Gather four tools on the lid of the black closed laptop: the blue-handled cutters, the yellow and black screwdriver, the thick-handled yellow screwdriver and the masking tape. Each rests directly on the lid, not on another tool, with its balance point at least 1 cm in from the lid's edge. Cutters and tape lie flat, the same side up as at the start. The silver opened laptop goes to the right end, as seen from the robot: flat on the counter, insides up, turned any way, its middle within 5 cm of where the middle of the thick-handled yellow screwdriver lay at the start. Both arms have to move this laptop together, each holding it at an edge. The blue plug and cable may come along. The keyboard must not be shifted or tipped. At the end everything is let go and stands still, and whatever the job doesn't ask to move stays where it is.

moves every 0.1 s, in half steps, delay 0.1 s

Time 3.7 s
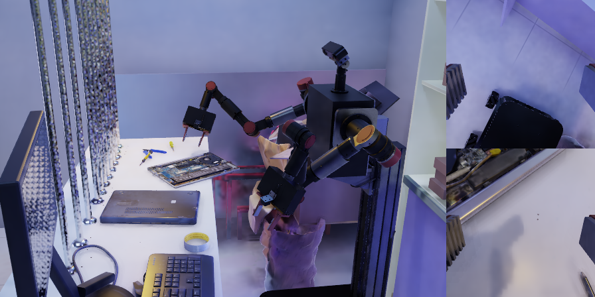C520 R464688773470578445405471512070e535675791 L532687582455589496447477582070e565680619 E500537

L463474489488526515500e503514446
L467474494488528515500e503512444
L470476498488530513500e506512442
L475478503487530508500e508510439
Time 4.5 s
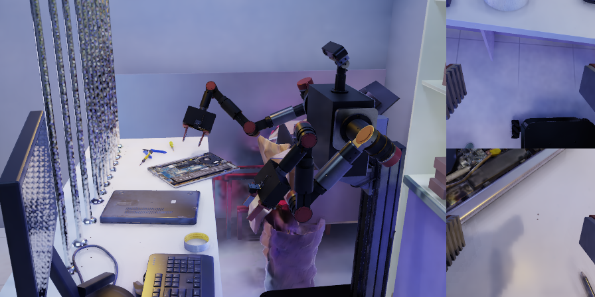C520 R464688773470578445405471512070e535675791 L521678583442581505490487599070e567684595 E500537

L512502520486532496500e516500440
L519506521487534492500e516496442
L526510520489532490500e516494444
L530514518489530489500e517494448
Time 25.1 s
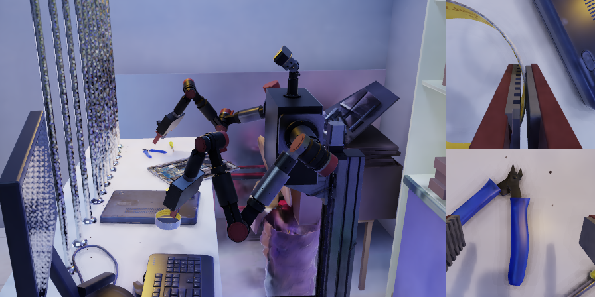C520 R424688786445581520535500594070e501675806 L459687595466591525546493588003e513682563 E486549

L431502562504492499498e471494614
L444506566499496496498e476486615
L455508570497498494498e481480614
L467506572495500495498e489476610
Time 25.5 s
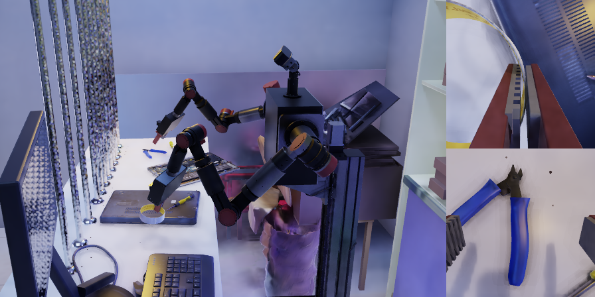C520 R424688786445581520535500594070e501675806 L445689607466591525542491590003e507680586 E486549

L477504572491504494498e494470605
L487500570489506494498e498466596
L496498564489508494498e504468583
L501496555489508494498e506470572
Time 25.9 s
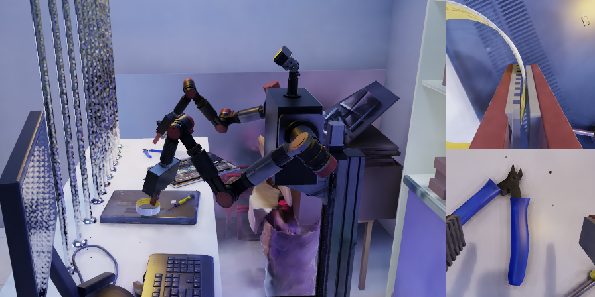C520 R424688786445581521535500594070e501675806 L441690621471594519544496590003e506674607 E486549

L503494544491506496498e507474558
L505494534493506497498e508482541
L504498520496504499498e505490524
L502498508e502498508
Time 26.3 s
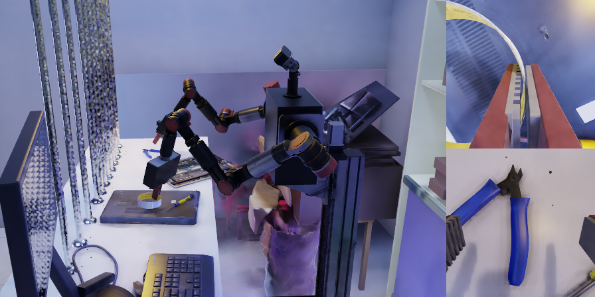C520 R424688786445581521535500594070e501675806 L442689629474596514548500588003e507670617 E486549

hold
hold
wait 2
R494512499500502500466 L498506500
R490522500500502500466 L498512500
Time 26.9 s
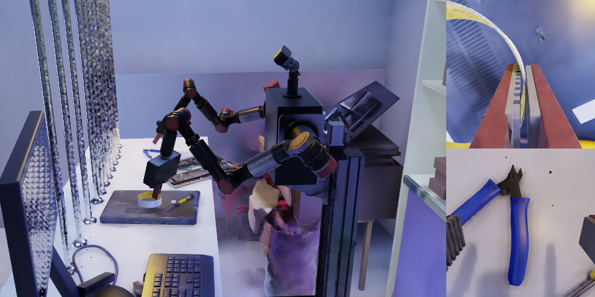C520 R423689786445581521535500594066e501676806 L442689630474596514548500588003e507669618 E486549

R488526500500502500475 L500512500
R488526500498502500487e508524480 L500514500
R488526502498502500495e508526478 L498514500e498516480
R488528500500504500500 L500514498e497516476
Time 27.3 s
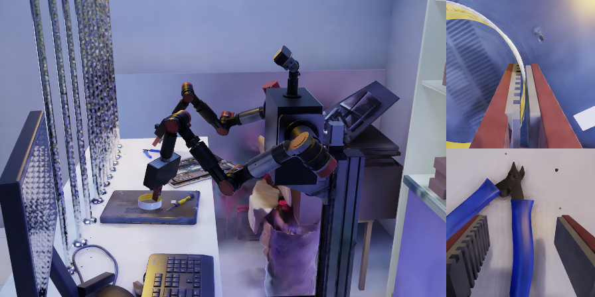C520 R421694786445581521537501593039e503678804 L441691631474596515549500587003e508671618 E486549

R492516500 L500508498
R498516498 L500510500
R500524500 L500514500
R500530500 L500516500
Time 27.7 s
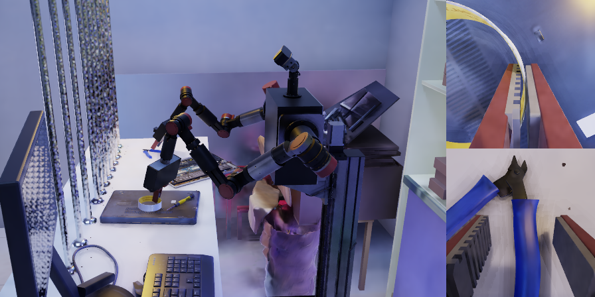C520 R419698786446581522538501593038e504681802 L441693631474596515549500587003e508673615 E486549

R500520500e514522487 L500512500e501512484
R500512502e509518484 L500508500e499510482
R502512498 L500508498
R500508498500500500463 L500504498500500500516
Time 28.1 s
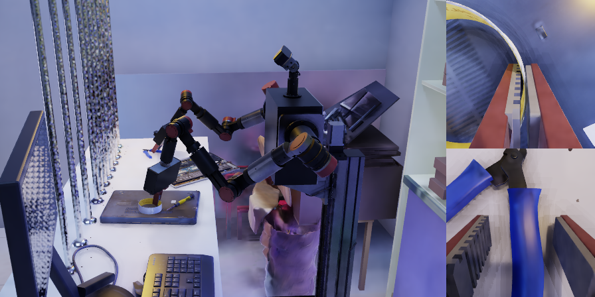C520 R419702786446581522538500592038e506684800 L441696631474596515549500587003e508675613 E486549

R500502500500500500463 L500502500500500500516
R500500500500500500473 L500500500500500500510
R500500500500500500484
R500500500500500500484
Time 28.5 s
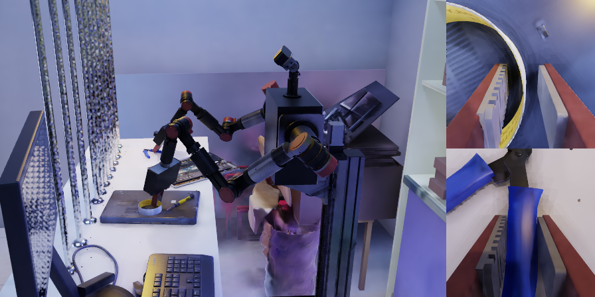C520 R419702786446581522538500592017e506685800 L441696631474596515549500587018e508675613 E486549

R500500500500500500484
R500488500 L500488500500500500512
R500476500 L500476500498500500512
R500472500 L500470500500500502506
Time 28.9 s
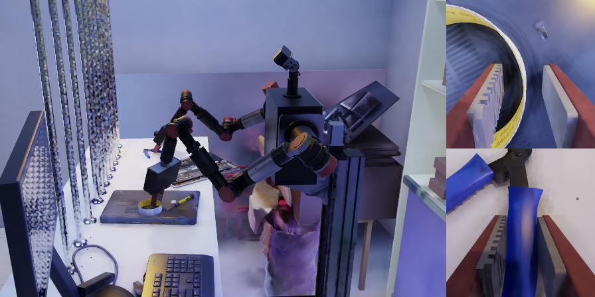C520 R420701786446581522538500592017e506684800 L441694631474596514549500587027e508674613 E486549

R500470500 L500474500500500500516
R500470500 L500476500500500500516
R500470498e489494484 L500476500500500500509
R500472498e488496480 L500476500e487486488
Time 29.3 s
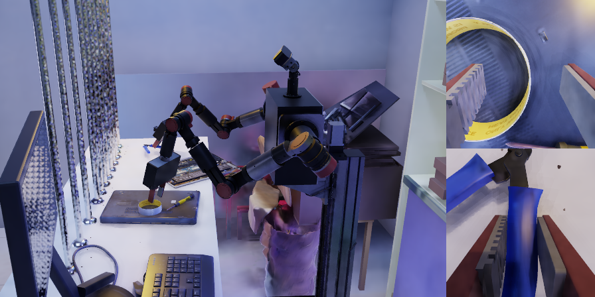C520 R420695786446581522538500592017e503681800 L441689630474596514549501587046e506671613 E486549

R500472498 L500476500e487486488
R498480500 L500484500
R498490500 L500494500
hold
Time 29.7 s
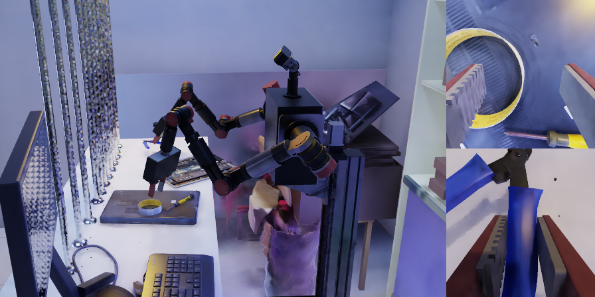C520 R420690786446581522538500592017e501680797 L441685631474595514549500587046e504668613 E486549

hold
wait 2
L485492497502502508500e500502498
L448470486503502528500e500508490
L410438465502504551500e500514482
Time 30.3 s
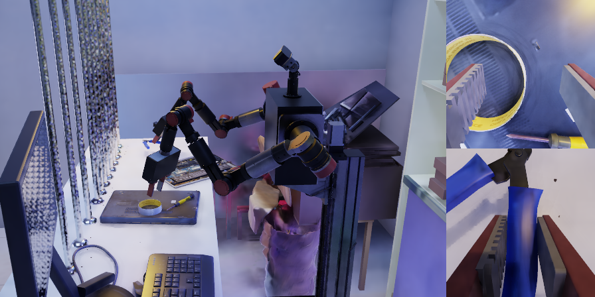C520 R419690786446581522538500593017e500679797 L439683631469594515550502587046e504669612 E486549

L388402438497504570500e503520473
L388370416491502581500e504524469
L407348400484498583500e506524468
L439346396478494574500e505522473
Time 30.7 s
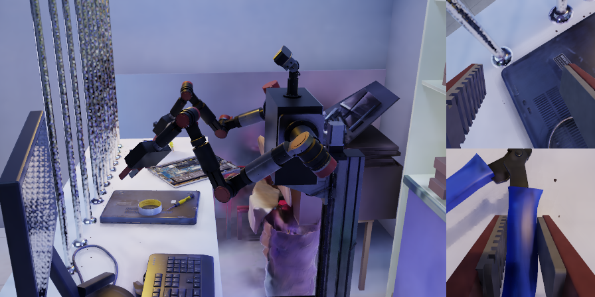C520 R419690786446581522538500593017e500679797 L416660617426566514544531584046e504672607 E486549

L470370410479492559500e506516478
L489418443487494537500e503512485
L498470478494498513500e501504494
L501494494
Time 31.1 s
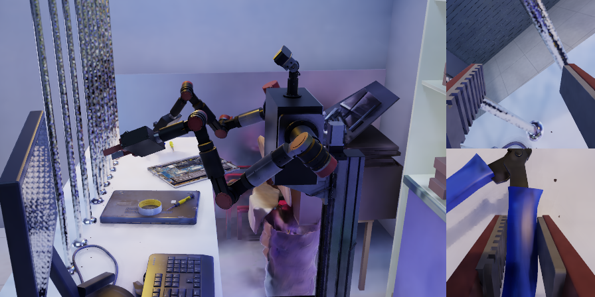C520 R419690786446581522538500593017e500679797 L410637602407536504524554581046e505676603 E486549

L500500498
hold
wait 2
R496502491498496500490e499502494
R486504460498490500490e493502475
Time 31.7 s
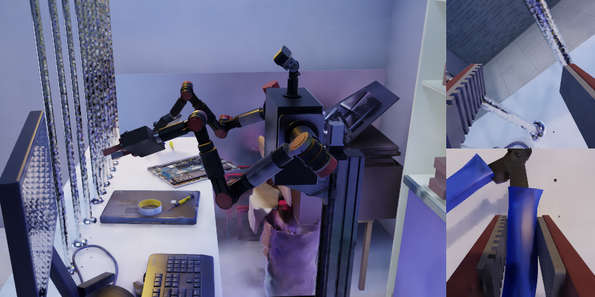C520 R419690786446581522537500593017e500679796 L410637601407536504524554581046e505676603 E486549

R473506416496482499490e483502446
R463508373493474497490e478500419
R462506336494466499490e478496398
R470506304494458499490e485494381
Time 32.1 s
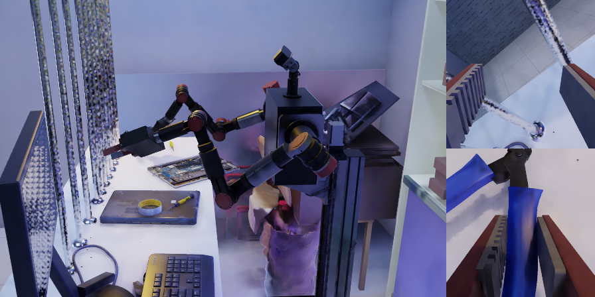C520 R414692766444582511523503597017e497679784 L410637601407536504524554581046e505676603 E486549

R481504278494454499490e492488365
R499500258496450499490e501480359
R522496249498448500490e513474359
R544494249500446502490e526470362
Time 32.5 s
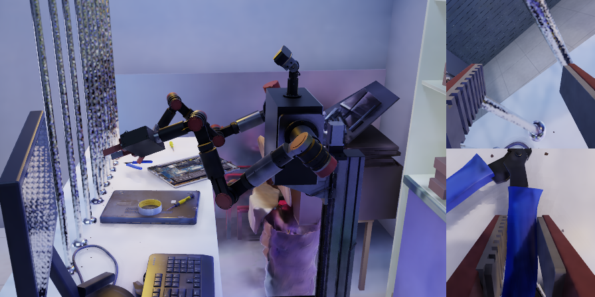C520 R411692719445583489488506599017e497677757 L410637601407536504524554581046e505676603 E486549

R564490257503446504490e538468370
R578488277503450504490e544466383
R586488306503456504490e546468401
R581490341503462506490e544474424
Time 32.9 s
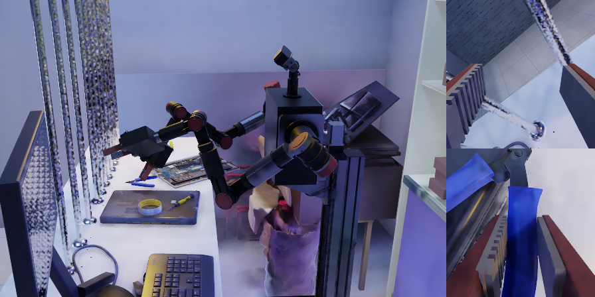C520 R424691671451582471453503588017e504670732 L410637601407536504524554581046e505676603 E486549

R567492383503472506490e536480446
R542496433502484502490e522488469
R517498474500494500490e508496488
R504498497
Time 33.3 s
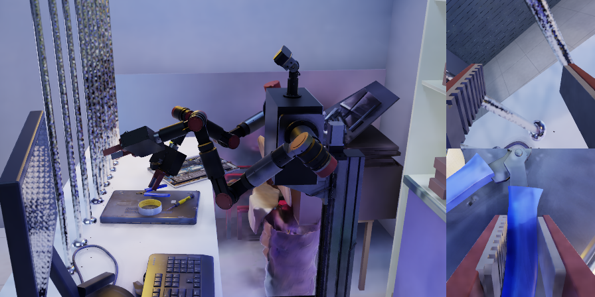C520 R436689650455582464438500578017e510666721 L410637601407536504524554581046e505676602 E486549

R500500500
hold
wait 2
R500512500
R498524500
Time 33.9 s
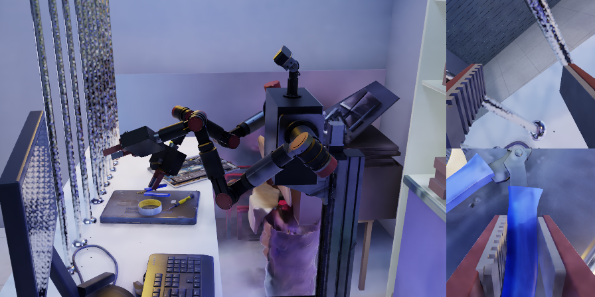C520 R436689650454581464438500578017e510667721 L410637601407536504524554581046e505676602 E486549

R498520500
R500516500
R500520500
R500518500
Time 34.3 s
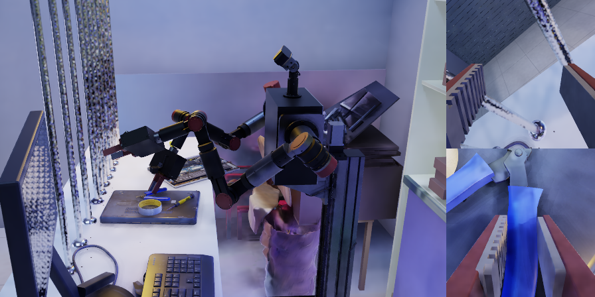C520 R436694650455581464438501578017e511669721 L410637601407536504524554581046e505676602 E486549

R500510500
R500506500
R500504500500500502515
R500502502500500502515
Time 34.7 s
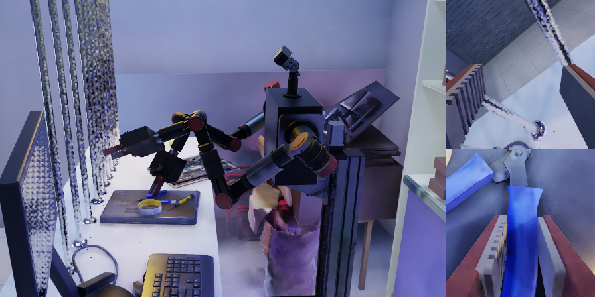C520 R436696650455581464438501578018e512670722 L410637601407536504524554581046e505676602 E486549

R500502502500500500511
R498502500
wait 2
R500488500500498500505
R500476500500500500505
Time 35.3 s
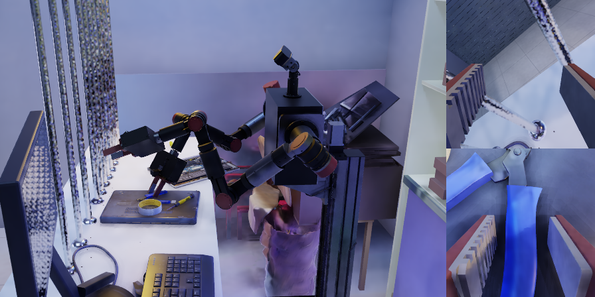C520 R436696650454581464438500578032e512670722 L410637601407536504524554581046e505676602 E486549

R500470500
R500470498500500500535
R500472498500500500535
R500472500500500500525
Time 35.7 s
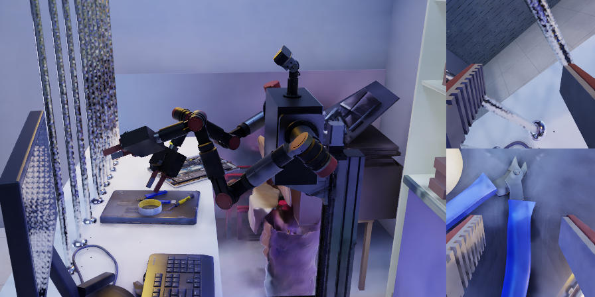C520 R435690650454581464438500578051e510667721 L410637601407536504524554581046e505676602 E486549

R500484500500500500513
R500494500
hold
hold
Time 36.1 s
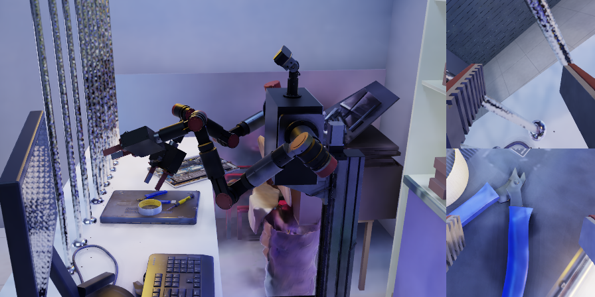C520 R435687650454581464438499578070e509665721 L410637601407536504524554581046e505676602 E486549

hold
R491504516500504498500e495502505
R465510562501520496500e484508521
R437518626505540493500e470514543
R421526689506558491500e459520563
R420528740508574488500e455524582
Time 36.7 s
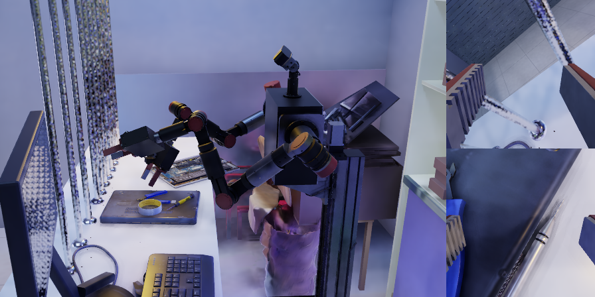C520 R427689669451583475455501589070e505667728 L410637601407536504524554581046e505676602 E486549

R432524780508588490500e454526599
R455518806507598493500e459528612
R488510818507602497500e467526623
R522500812506604501500e476524627
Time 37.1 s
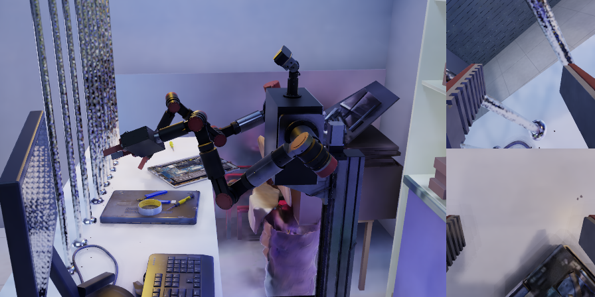C520 R415694728453587512521498598070e497673748 L410637601407536504524554581046e505676602 E486549

R550492790507602505500e485518625
R572484757507596507500e496514617
R582480714508586511500e502508606
R579480668506572511500e507506590
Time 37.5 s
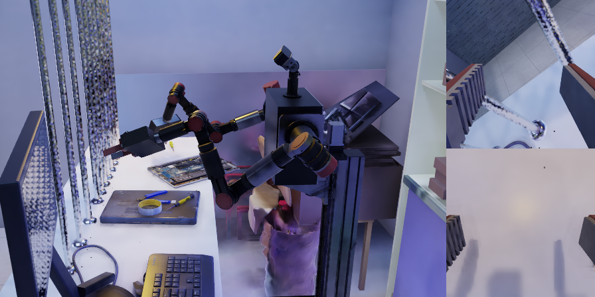C520 R427691785471584545581497558070e494676772 L410637601407536504524554581046e505676602 E486549

R566482618506552509500e509502566
R540488568503530506500e505502538
R515496526500512502500e503500514
R503500506
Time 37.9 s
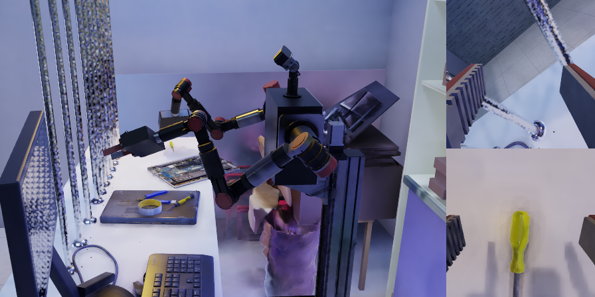C520 R438688807483582555596500529070e495677785 L410637601407536504524554581046e505676603 E486549

hold
hold
hold
R496512503502502500470
R495524505502504500470
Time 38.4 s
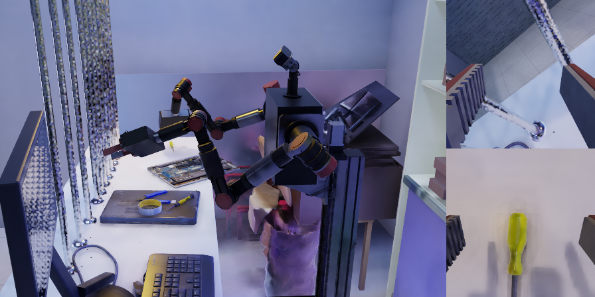C520 R438689807483582555596501528066e496677785 L410637601407536504524554581046e505676603 E486549

R495528505500506500479
R493526505500506500491
R493526505500506500500
R496518503e505510485
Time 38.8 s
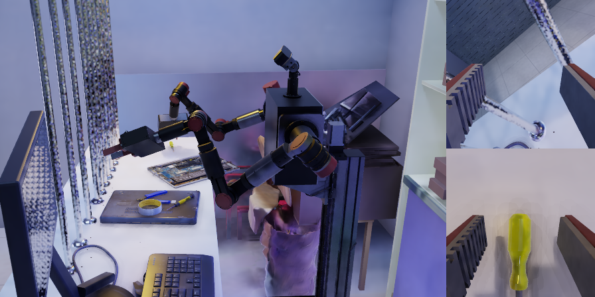C520 R437694809486581556597500524043e497679784 L410637601407536504524554581046e505676603 E486549

R500518502e509514484
R500524500
R500530500
R500522500
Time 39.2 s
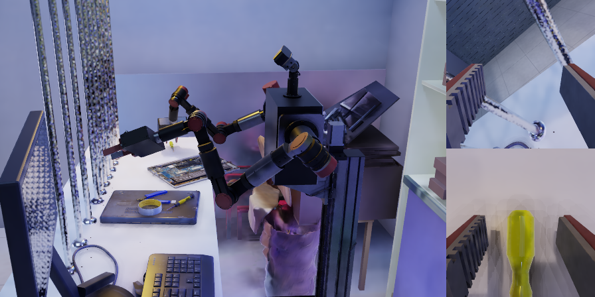C520 R437699809486581557597501523042e499682782 L410637601407536504524554581046e505676603 E486549

R500514500
R500510498
R500506498500500500460
R500500500500500500460
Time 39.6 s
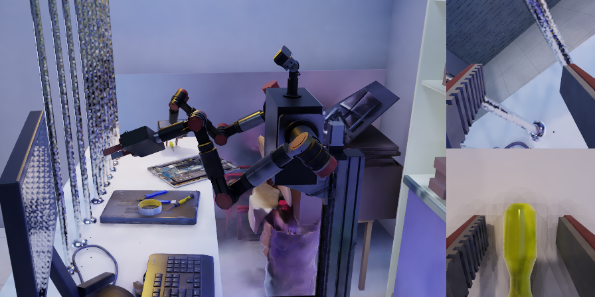C520 R437701809487581557597500522037e500683782 L410637601407536504524554581046e505676603 E486549

R500500502500500500469
R500500500500500500481
R500500500500500500483
R500500500500500500483
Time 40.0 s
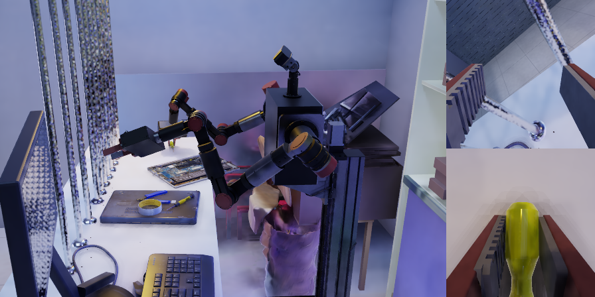C520 R437702809487581557597500522018e500683782 L410637601407536504524554581046e505676603 E486549

R500500500500500500483
R500488500
R500476500
R500472500
R500470500e489488488
R500470500e489488486
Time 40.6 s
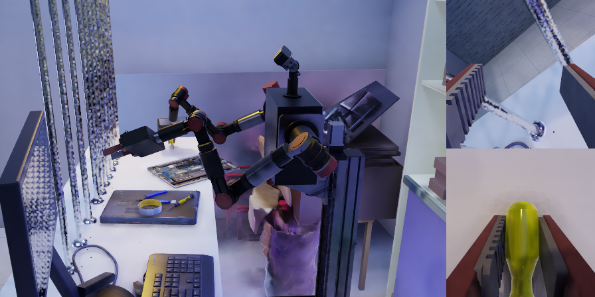C520 R437698809487581556597500523018e498681782 L410637601407536504524554581046e505676603 E486549

R500472498
R500472500
R498472500
R498470500
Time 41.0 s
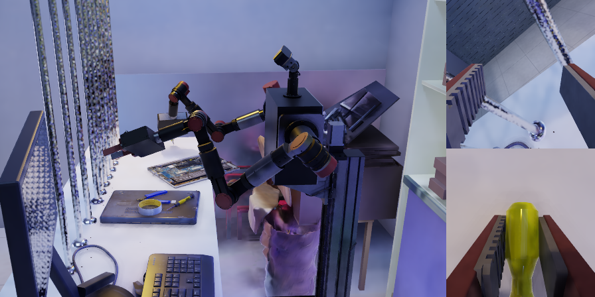C520 R437692809487582556597500523018e496678780 L410637601407536504524554581046e505676603 E486549

R500470500
R500482500
R500496502e500500488
Re502504487
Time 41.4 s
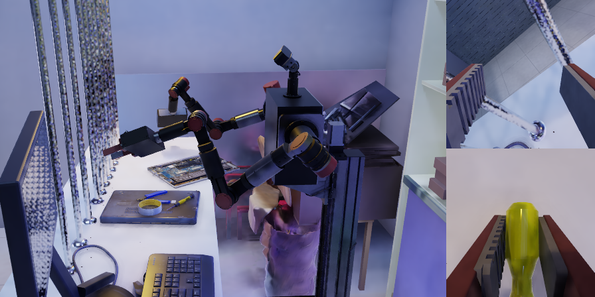C520 R437687809486581556597501523018e494675780 L410637601407536504524554581046e505676603 E486549

hold
hold
hold
R489502478500490498490e500500488
R459510418499466496490e499502462
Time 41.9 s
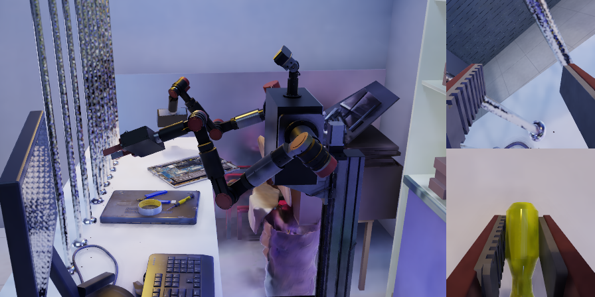C520 R437687808486582556597500524018e494676777 L410637601407536504524554581046e505676603 E486549

R429518335499436494490e500502427
R420522249498410492490e504498395
R436518176496390493490e514494373
R472508294497432496490e511496420
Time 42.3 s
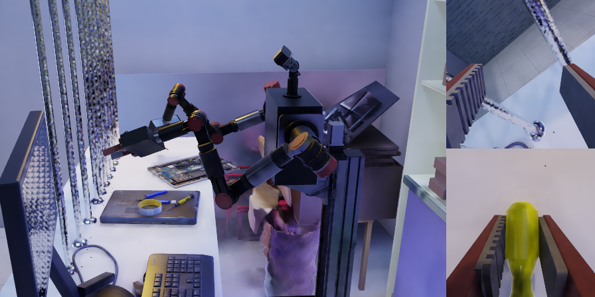C520 R423691768464583542572496570018e495676763 L410637601407536504524554581046e505676603 E486549

R501504269496430499490e520494417
R534500159496396501490e537488383
R537498260496428501490e529490417
R566490275496432503490e534488424
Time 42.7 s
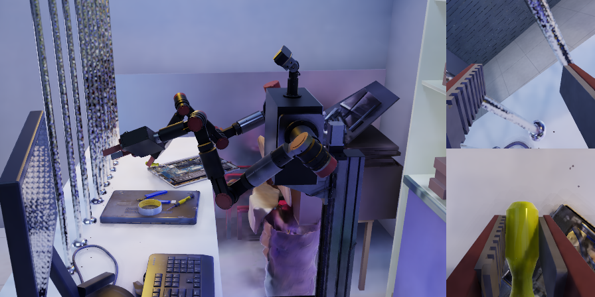C520 R424691712447584512519498598018e500674742 L410637600407536504524554581046e505676603 E486549

R615482207497410505490e549480403
R588484302496440503490e534486434
R588484348496452503490e533488449
R609482334497446505490e538488446
